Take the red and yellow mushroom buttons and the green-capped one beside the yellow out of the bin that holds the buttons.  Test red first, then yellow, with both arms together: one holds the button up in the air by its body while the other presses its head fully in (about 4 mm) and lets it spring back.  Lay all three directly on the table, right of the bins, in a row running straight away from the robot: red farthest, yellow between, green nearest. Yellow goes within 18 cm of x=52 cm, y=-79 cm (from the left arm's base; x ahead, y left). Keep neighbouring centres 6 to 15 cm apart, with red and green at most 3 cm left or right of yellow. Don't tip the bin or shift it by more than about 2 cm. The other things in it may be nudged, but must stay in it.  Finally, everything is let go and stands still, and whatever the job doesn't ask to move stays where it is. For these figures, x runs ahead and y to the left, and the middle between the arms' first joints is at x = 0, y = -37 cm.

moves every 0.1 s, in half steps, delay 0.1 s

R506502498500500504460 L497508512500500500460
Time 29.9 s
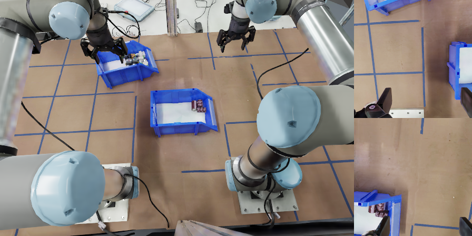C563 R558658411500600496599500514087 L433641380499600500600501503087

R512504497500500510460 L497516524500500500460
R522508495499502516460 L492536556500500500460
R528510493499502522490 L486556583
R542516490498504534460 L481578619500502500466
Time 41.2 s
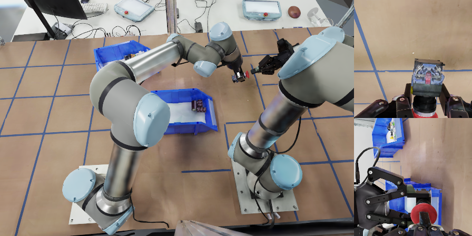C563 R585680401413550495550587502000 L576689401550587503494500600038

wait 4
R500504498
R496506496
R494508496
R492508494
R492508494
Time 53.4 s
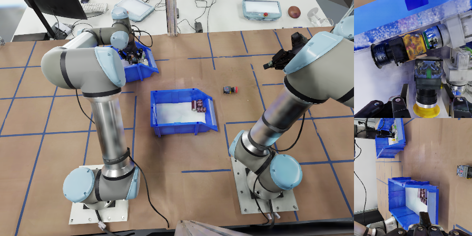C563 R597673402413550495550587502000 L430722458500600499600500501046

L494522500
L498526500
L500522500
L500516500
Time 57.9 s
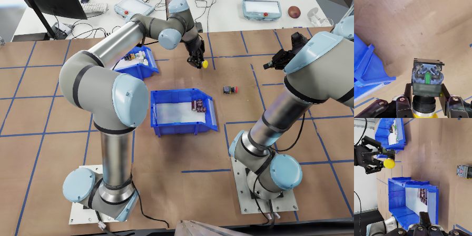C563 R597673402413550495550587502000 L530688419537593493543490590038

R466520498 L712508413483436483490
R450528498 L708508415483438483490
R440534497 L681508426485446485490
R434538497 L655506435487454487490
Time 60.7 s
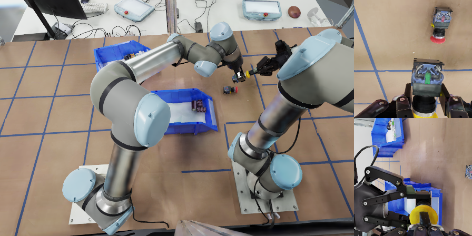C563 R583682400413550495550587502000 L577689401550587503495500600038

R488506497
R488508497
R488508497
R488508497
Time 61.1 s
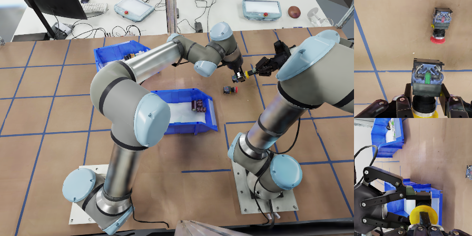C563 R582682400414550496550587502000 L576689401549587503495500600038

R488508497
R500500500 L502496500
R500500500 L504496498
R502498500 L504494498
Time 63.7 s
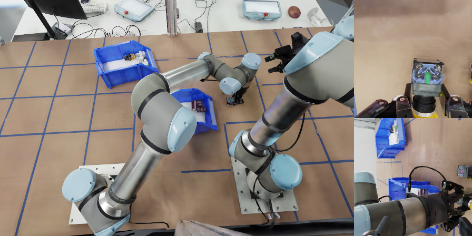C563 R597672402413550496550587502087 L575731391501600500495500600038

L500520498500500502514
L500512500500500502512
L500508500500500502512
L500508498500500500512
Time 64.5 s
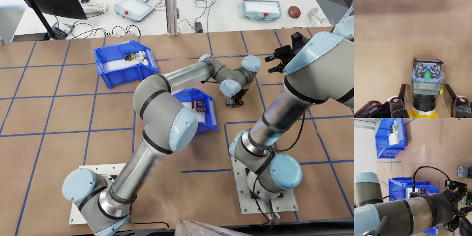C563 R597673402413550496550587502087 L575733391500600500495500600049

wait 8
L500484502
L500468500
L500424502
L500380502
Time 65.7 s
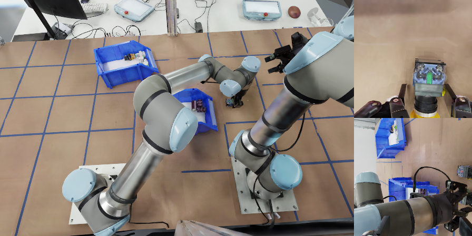C563 R597673402413550496550587502087 L575733390500600500495500600049

L492338508500504500500
L481306511500506500500
L449302530500518500500
L416304546502528500500
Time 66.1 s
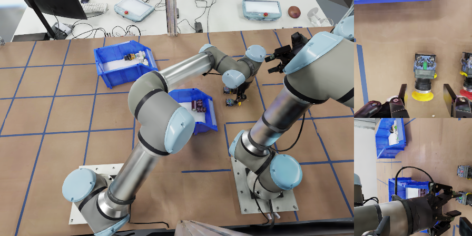C563 R597673402413550496550587502087 L574716391500600500497500600049

L375342569502542500500
L344376583502552498500
L318420596500560500500
L303452601500566500500
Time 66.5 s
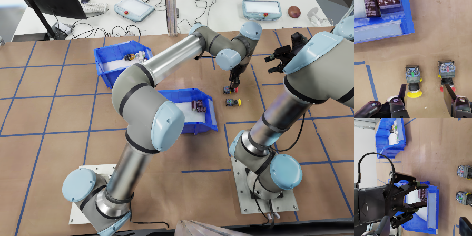C563 R597673402413550496550587502087 L561696398500600500512500599049

L297474605500568500500
L293486607500570498500
L291492609500572498500
L291494609500572498500
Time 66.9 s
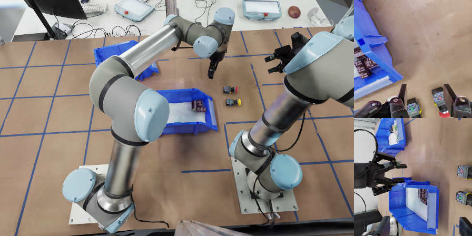C563 R597673402413550496550587502087 L537692411500600500539500592049

L291496609500572500500
L291496609502572500500
L289496609502570500500
L289496609502570500500
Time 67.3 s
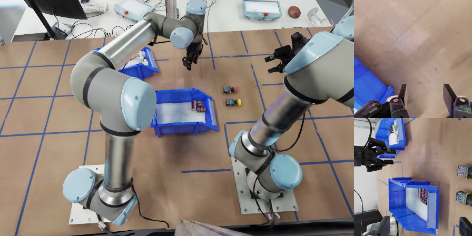C563 R597673402413550496550587502087 L513692424500600499565500576049

L289496609500570500500
L289496609500570500500
L289496609500572500500
L289496609500572500500
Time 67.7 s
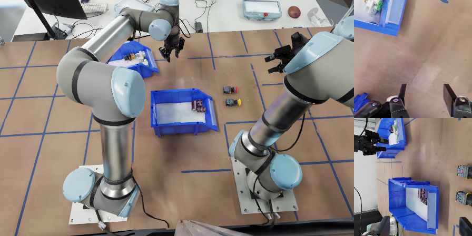C563 R597673402413550496550587502087 L488692437500600500584500554049

L289502609500572500490
L289506609500572500490
L301536603500566500490
L314566596500562500490
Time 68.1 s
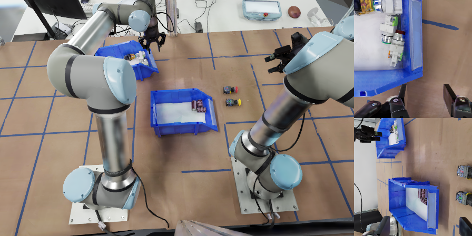C563 R597673402413550496550587502087 L463692450500600500597500526047

L359598572500546500495
L400620552500534500500
L439610531500520500500
L465596516500510500500
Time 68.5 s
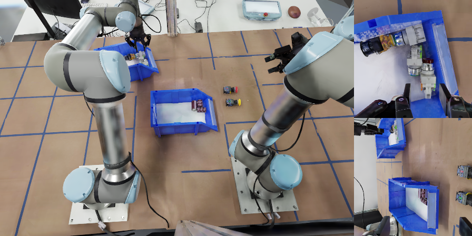C563 R597673402413550496550587502087 L444703460500600500600500504039

L482566507
L490542504
L494524502
L496514500
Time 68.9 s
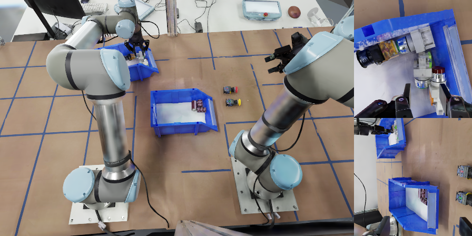C563 R597673402413550496550587502087 L442710461500600500600500502039

L496508500
L498504500
hold
hold
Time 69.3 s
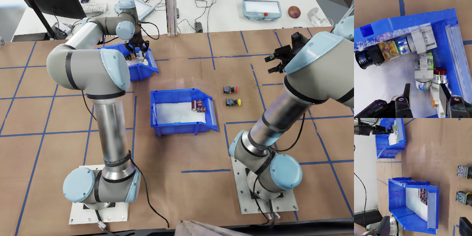C563 R597673402413550496550587502087 L441712461500600500600500502039

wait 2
L500502506
L499508514
L499510516
L499512522500498500500
L501514524
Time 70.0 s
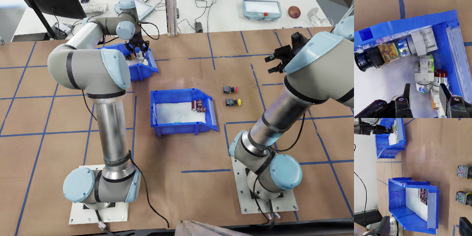C563 R597673402413550496550587502087 L441713462500600499600500502039

L501512522
L501514524500496500500
L501514524
L501512522
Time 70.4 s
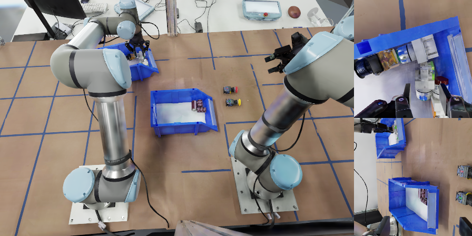C563 R597673402413550496550587502087 L441714465500600499600500503039

L501516516
L502520510
L500524506
L500526504
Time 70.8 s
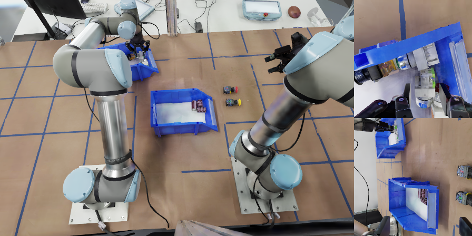C563 R597673402413550496550587502087 L441717467500600499600500503039

L500522502
L498518500
L494514500
L488510499
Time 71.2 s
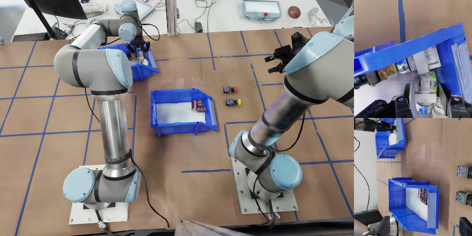C563 R597673402413550496550587502087 L441719467500600499600500504039

L484508499
L482506499
L486512499
L490518500
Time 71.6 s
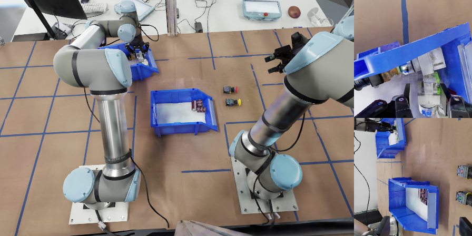C563 R597673402413550496550587502087 L439720467500600499600500504039

L494518500
L498516500
L500512500
L500508500500498500460
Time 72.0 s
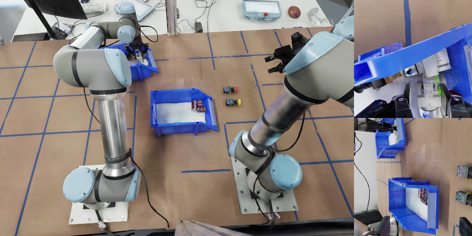C563 R597673402413550496550587502087 L439722467500600499600500504039

L500504500500498500460
L500502500500498500460
hold
L500500500500500500469
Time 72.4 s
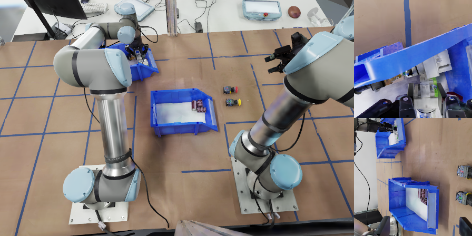C563 R597673402413550496550587502087 L439723467500600499600500504031

L500500500500500500469
L500500500500500500469
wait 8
L500486500
L500472500
L500430500
L500388502
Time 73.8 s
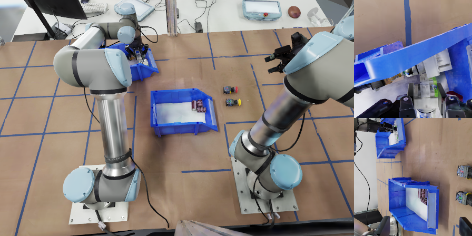C563 R597673402413550496550587502087 L439723467500600499600500505031

L512342495502496500490
L525312485502492500490
L562322457502480500490
L599338430502468500490
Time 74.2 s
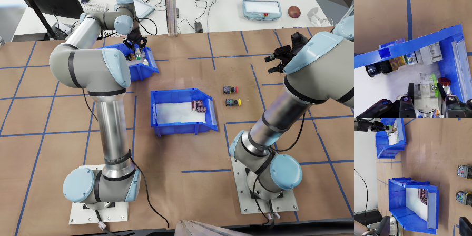C563 R597673402413550496550587502087 L440704466500600499600500507031

L632382404502456500490
L655422387502448500490
L670456373500444500490
L678476368500440500490
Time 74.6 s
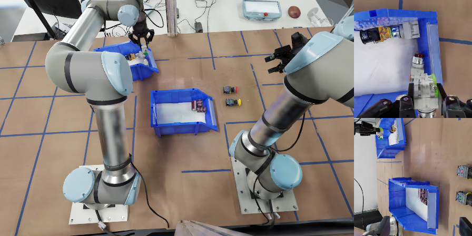C563 R597673402413550496550587502087 L454692456500600499597500522031

L682486364502440500490
L684490364502438500490
L684492362502438500490
L684494362502438500490
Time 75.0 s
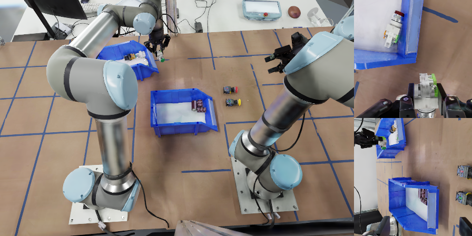C563 R597673402413550496550587502087 L478691438500600499587500549031

L682494362502438500490
L682494362502438500490
L682494362502438500490
L682494362500438500490
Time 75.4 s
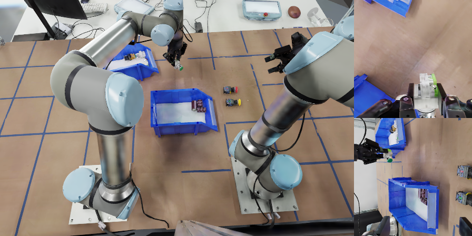C563 R597673402413550496550587502087 L497691424500600500574500568031

L684494362500438500490
L684494362500438500490
L684496362500438500490
L684496362502438500490
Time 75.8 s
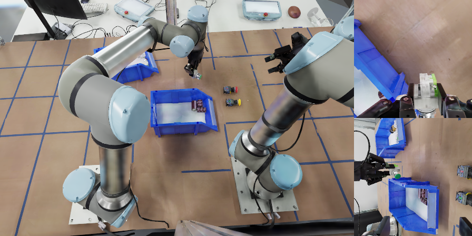C563 R597673402413550496550587502087 L519690408500600499554500584031

L684500362502438500490
L684500362502438500490
L684502362500438500490
L684504362500438498490
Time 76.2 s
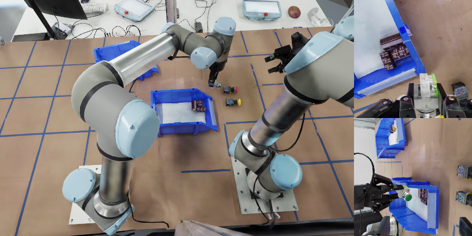C563 R597673402413550496550587502087 L544691389500600500527500596030

L672536371500442498490
L662568379500446500490
L622618407500458500490
L589658432500470500490
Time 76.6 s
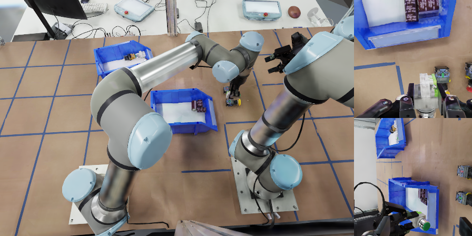C563 R597673402413550496550587502087 L562695376500600500505500600030

L554676458500482500490
L529684475500490500490
L515660487
L506634492
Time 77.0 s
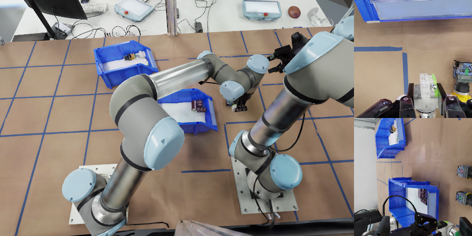C563 R597673402413550496550587502087 L570714370500600500496500600030

L502598494
L502570496
L502544496
L502524498
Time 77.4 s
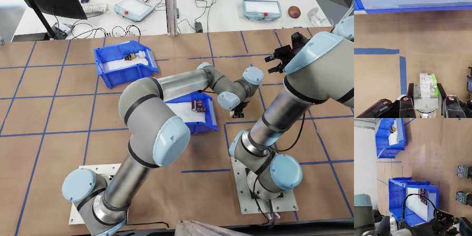C563 R597673402413550496550587502087 L571728369500600500495500600030

L502512498500500500515
L502506498500500500515
L502502498500502500515
L502502498500502500515
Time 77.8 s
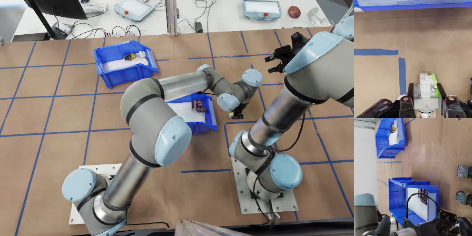C563 R597673402413550496550587502087 L571730369500600500495500600030

L500500498500502500515
hold
hold
hold
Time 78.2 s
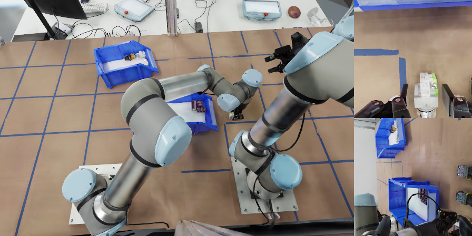C563 R597673402413550496550587502087 L571730369500600500495500600046

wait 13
L500488500
L500476500
L500438500500500500540
L502404502502500500540
L505368512502500500540
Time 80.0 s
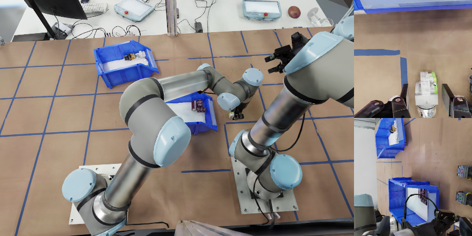C563 R597673402413550496550587502087 L571727369500600500496500600046

L509340520502500500540
L513342531500500500533
L514352539500500500517
L510384536
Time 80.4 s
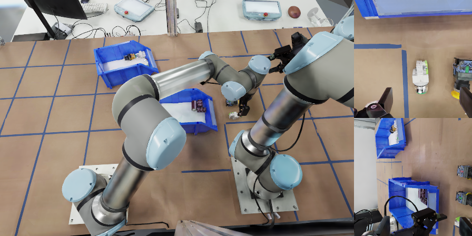C563 R597673402413550496550587502087 L572708372500600500495500600085

L509412530
L507444522
L503466514
L502482508
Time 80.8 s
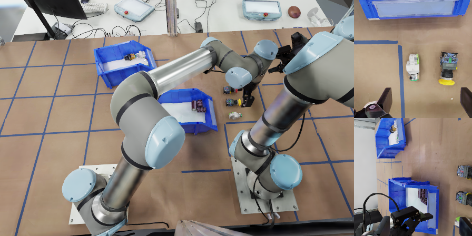C563 R597673402413550496550587502087 L573698375500600500495500600087

L502494504
hold
hold
hold
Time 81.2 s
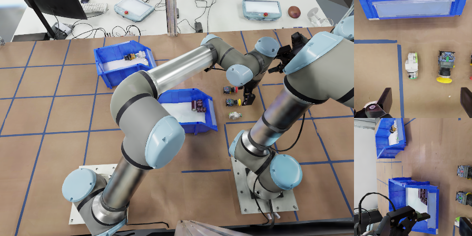C563 R597673402413550496550587502087 L573696375500600500495500600087

hold
L500504500
hold
hold
hold
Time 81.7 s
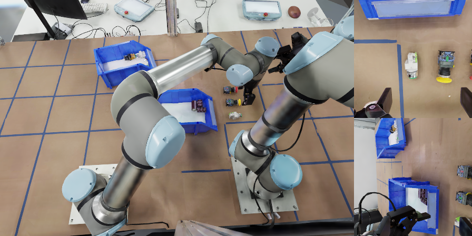C563 R597673402413550496550587502087 L573697375500600500496500600087

hold
hold
hold
hold
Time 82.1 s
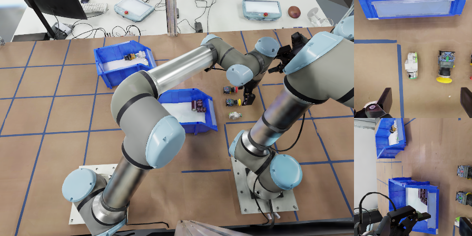C563 R597673402413550496550587502087 L573697375500600500496500600087

hold
hold
hold
hold
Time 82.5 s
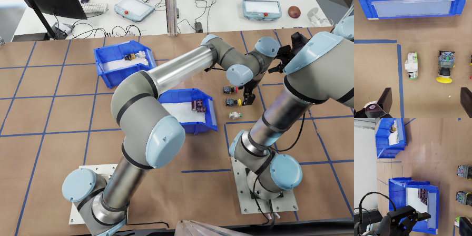C563 R597673402413550496550587502087 L573697375500600500496500600087

hold
hold
hold
hold
